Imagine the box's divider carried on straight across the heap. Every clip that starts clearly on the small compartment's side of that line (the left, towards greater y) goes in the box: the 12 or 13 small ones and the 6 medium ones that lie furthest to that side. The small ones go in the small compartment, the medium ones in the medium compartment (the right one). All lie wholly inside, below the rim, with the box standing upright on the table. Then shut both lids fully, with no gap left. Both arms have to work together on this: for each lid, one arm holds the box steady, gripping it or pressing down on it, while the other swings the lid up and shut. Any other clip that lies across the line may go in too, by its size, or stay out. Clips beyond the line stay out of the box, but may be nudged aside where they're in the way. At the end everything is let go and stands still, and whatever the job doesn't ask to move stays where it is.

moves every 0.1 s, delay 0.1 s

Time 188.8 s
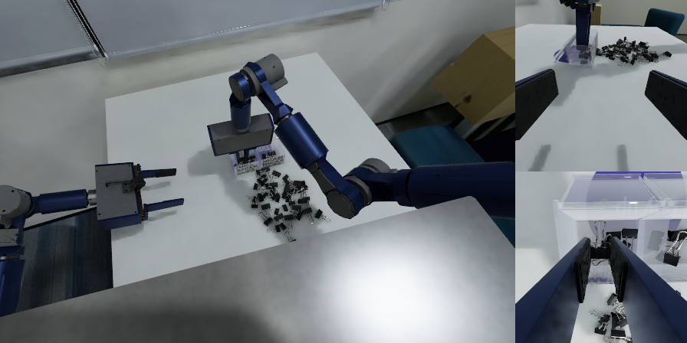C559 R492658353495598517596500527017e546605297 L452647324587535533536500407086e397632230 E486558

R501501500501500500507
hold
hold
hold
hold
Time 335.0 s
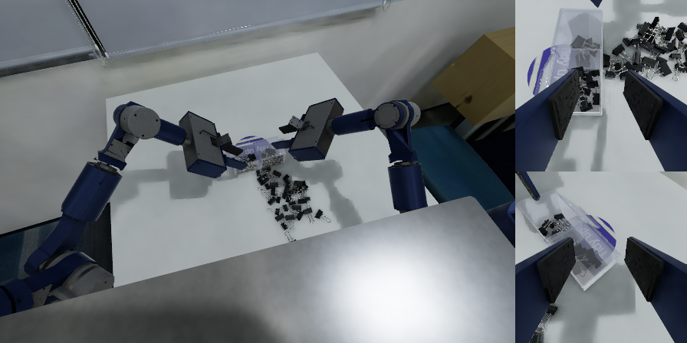C559 R519645363439569538541487590049e591632280 L492649347565574519529500404046e419613268 E486558

R501500500499494500537 L492498505501497499500
R501500500499492500537 L490499507501496498500
R502500501498491500514 L489500508500495498500
R501501501498491501500 L489500509501495498500
R501502501499491501500 L489500509501495498500
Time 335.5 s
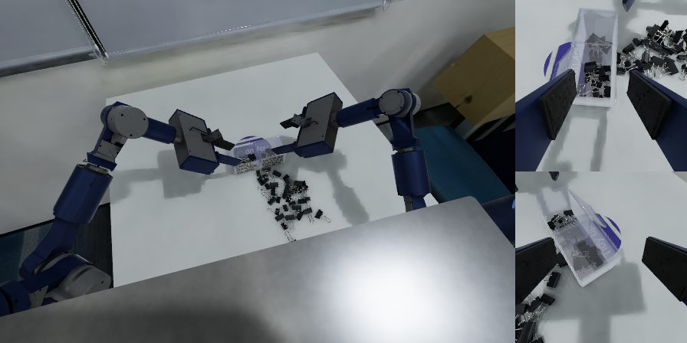C559 R519645363434570527528489595085e594629287 L487647350565572524535500406049e417614266 E486558

R502502500498491500500 L489500508500495498500
R502501500498491500500 L490500508501495498500
R501502501499491500500 L489500509501495498500
R501502501498491500500 L489500509501495498500
R502502500498491500500 L489500509501495499500
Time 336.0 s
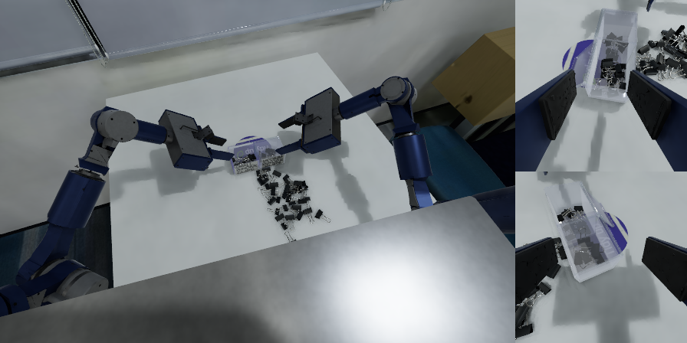C559 R520646363430570514512492599085e596626294 L481647355565569531543500410049e415616264 E486558

R502502500499492500500 L489500508501495499500
R501502500498492500500 L489500508501496498500
R501502500498491500500 L489501509501495498500
R501502501499491500500 L489502509501495498500
R502502501498491500500 L490505508501495498500
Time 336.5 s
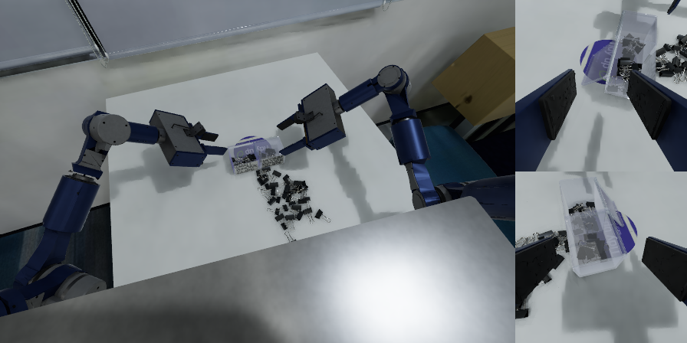C559 R521648363429570500495495600085e597621301 L476647359564566539551500414049e414618262 E486558

R502501500498491499500 L492507507502495498500
R501500500499495500500 L496505504501497498500
R500501500499496500500 L497506503501497498500
R501502500499494500500 L497507504501497499500
R501500501500494500500 L497508502501497499500
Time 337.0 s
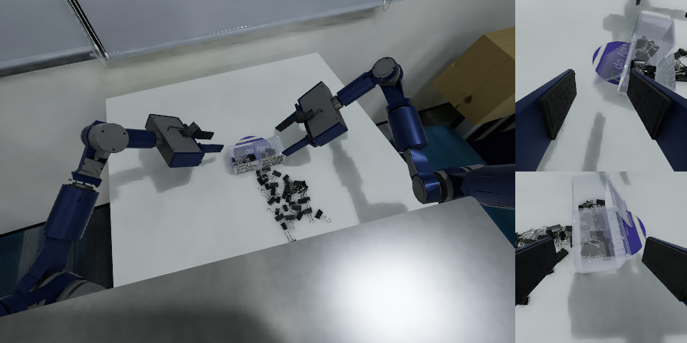C559 R522649363430570489483498598085e596616307 L473650363564562545558500418049e414620259 E486558

R501500500499495499500 L498507502
R500501500499495499500 L499508501500498499500
R500501500499495500500 L499506502501498499500
R501501500499496500500 L499506502
L499506502501499499500
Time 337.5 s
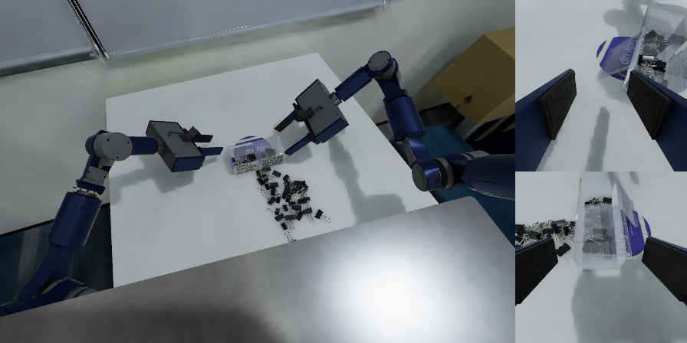C559 R522649364432571481474500596085e595612312 L472654364563561548561500421049e415622257 E486558

L499505501501498499500
L500505500
L500505501500499499500
L499504502
L499504501500499500500
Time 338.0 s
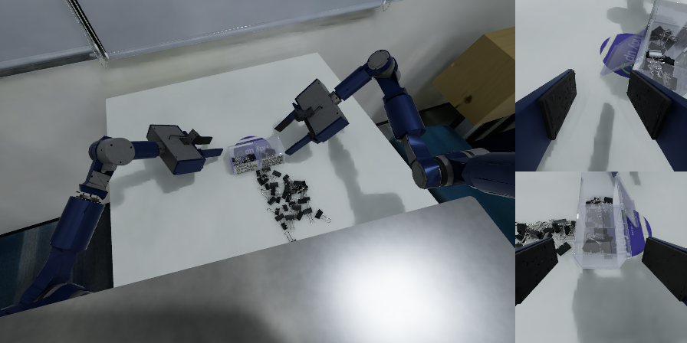C559 R522649364432571481473500596085e595611313 L471656364563559550563500422049e415623255 E486558

L500504501501499500500
L500504501501499499500
L499504501
L499504501500499499500
L500504501500498499500
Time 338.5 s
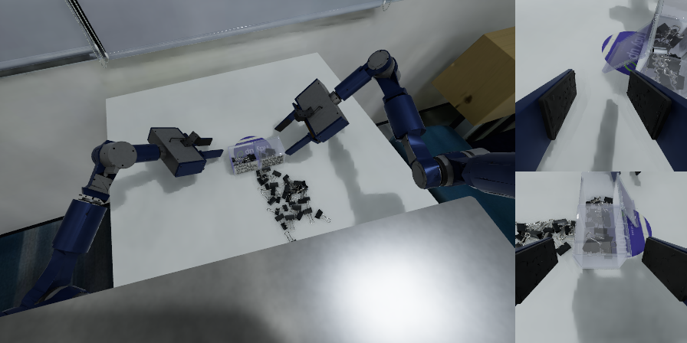C559 R522649364432571481473500596085e595611313 L471659365562558552564500423049e416624254 E486558

L500504500
L500503500
hold
hold
hold
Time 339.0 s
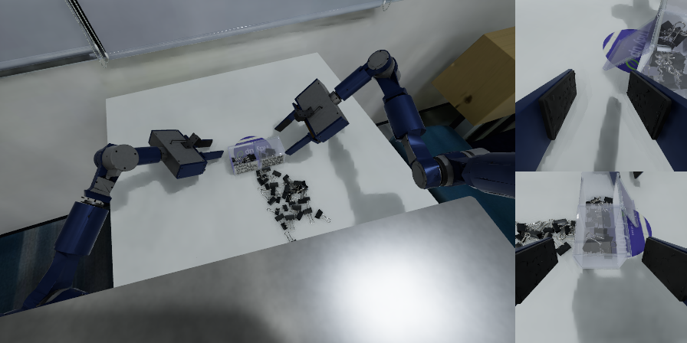C559 R522649364432571481473500596085e595611313 L471660365562558553565499424049e416624253 E486558

hold
R498501500 L500501501
R497502499 L501502501
R497502499 L502502501
R496502499 L502502501
R496502499 L502503501
R497502500 L501502501
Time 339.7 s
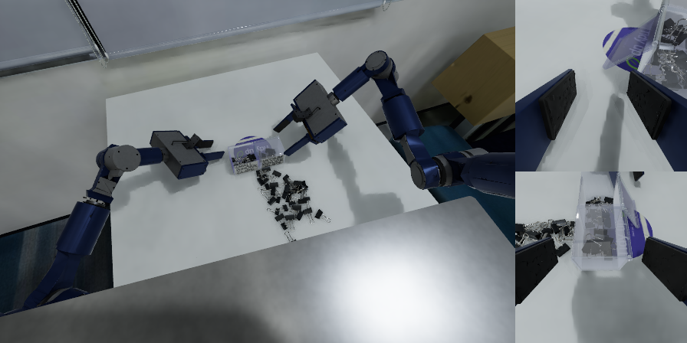C559 R521650363432571481472500596085e594611312 L471661365562558553565499424049e416624253 E486558

R497502500 L502502501
R497502499 L502502501
R497503499 L502502501
R497503499 L502502501
R497503499 L502502502
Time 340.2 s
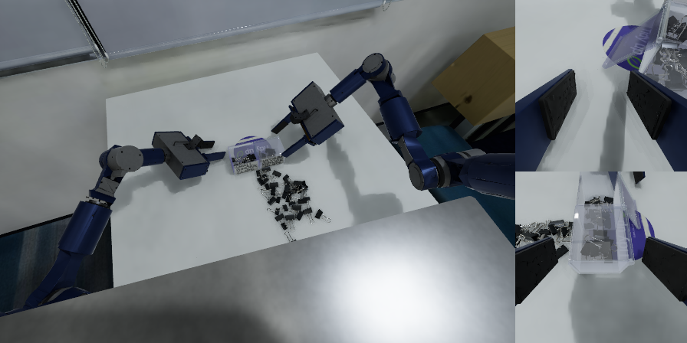C559 R520651363432571481472500596085e594611312 L472663366562558553565499424049e417624254 E486558

R497502500500499500500 L502501501
R498502500 L502500501
R498503500 L502500502
R498504500 L502501502
R498504500 L503501502
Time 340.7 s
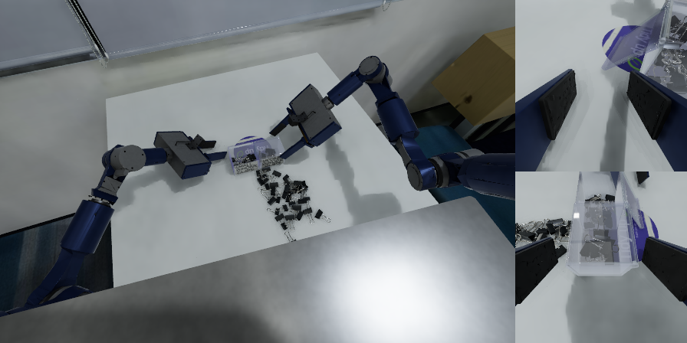C559 R519653363432571480472500596085e593612312 L473663366562558553565499424049e418624254 E486558

R499504499 L503500502
R499503499 L502500502
R498503500 L502500502
R498503500 L503500502
R498504500 L503500502
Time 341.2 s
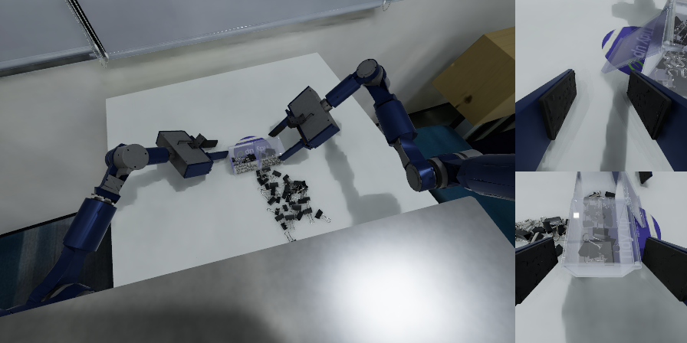C559 R518655363432571480472500596085e592612312 L474663367562558553565499424049e418623255 E486558

R498504500 L502500502
R499504499 L502500502
R499503499 L503500502
R499501500500500500472 L501500501
R499500500500500500472
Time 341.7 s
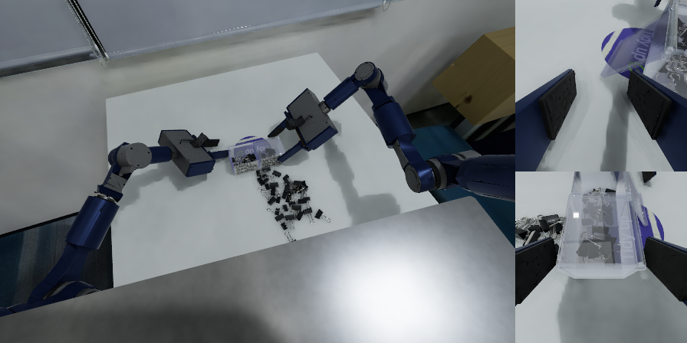C559 R517657362432571480472500596077e592612311 L476664368562558553565499424049e419622256 E486558

R500500500500500500489
R500500500500500500490
R500500500500500500490
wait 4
L503499505
L505497509
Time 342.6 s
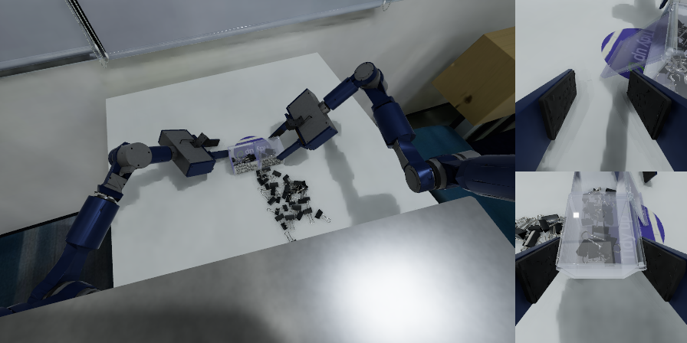C559 R517657362433571480471500596069e592612311 L476664369562558553565499424049e419622257 E486558

L503493511
L500491511
L499486509
L499481507
L501480502
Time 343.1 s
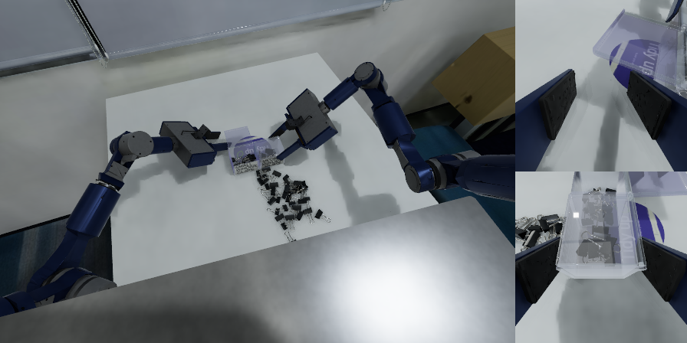C559 R517657362433571480471500596069e592612311 L477659373562558553565500424049e419619261 E486558

L503479498
L504482495501499501500
L505485493
L506490490500497501500
L506492490499496502500
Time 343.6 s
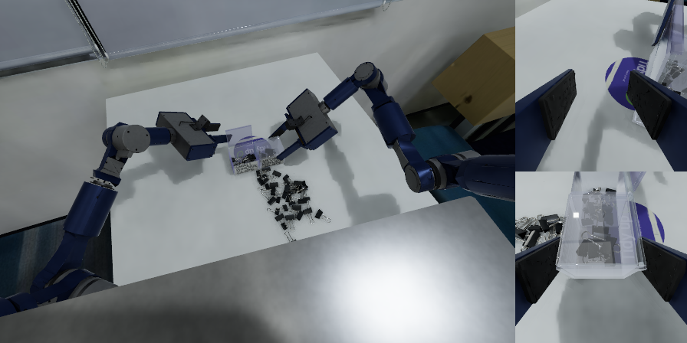C559 R517657362433571480471500596069e592612311 L478649372561558555567501425049e421619260 E486558

L507495489499496503500
L506495489500496503500
L506498488499495503500
L506499489499495503500
L505500493500497502500
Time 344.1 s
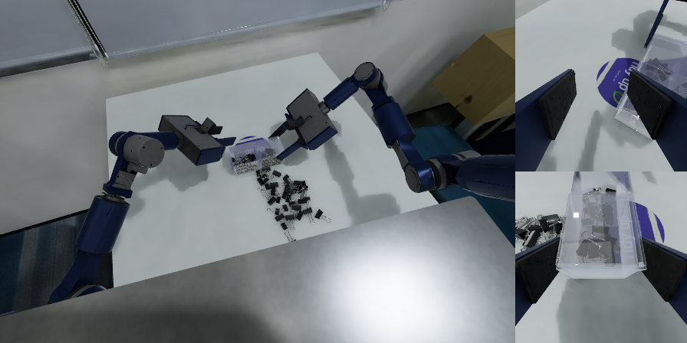C559 R517657362433571480471500596069e592612311 L481646366552562559573504431049e428622254 E486558

L504500493500497502500
L504500492499496503500
L504500492499496502500
L503501493500496502500
L503501493500496502500
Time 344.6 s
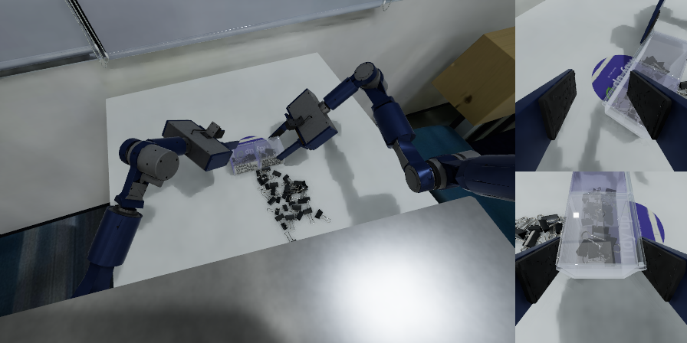C559 R517657362433571480471500596069e592612311 L483646363546564562577507436049e434624250 E486558

L504501493500496502500
L503500494500497502500
L502501494499497502500
L502501495499497502500
L503501496500497502500
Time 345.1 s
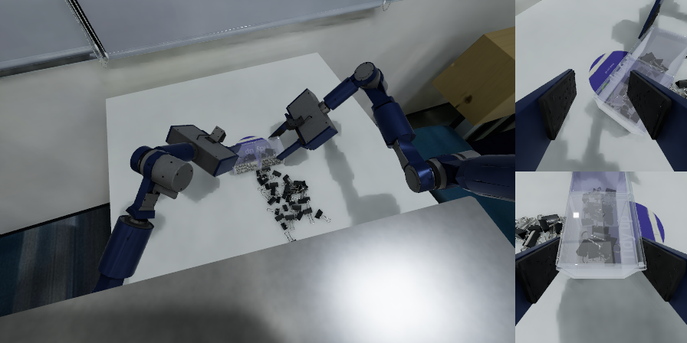C559 R517657362433571480471500596069e592612311 L485647360539566564580510441050e438625246 E486558

L502501496500498502500
L502501496499498502500
L501501496499497501500
L502501496500497501500
L502501496500498502500
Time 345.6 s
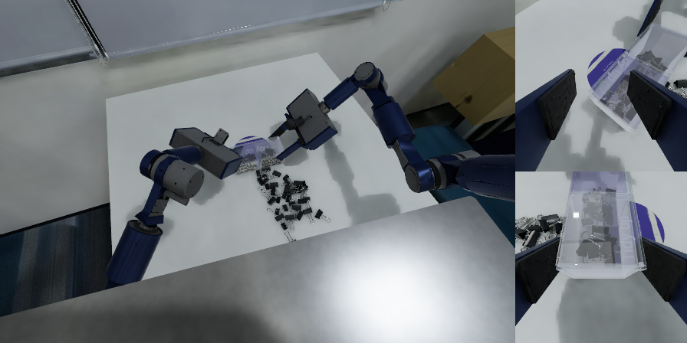C559 R517657362433571480471500596069e592612311 L486647358534567566583512445050e441625244 E486558

L502501496500498502500
L501501496500497501500
L502501496499497501500
L502501496499498502500
L501500497
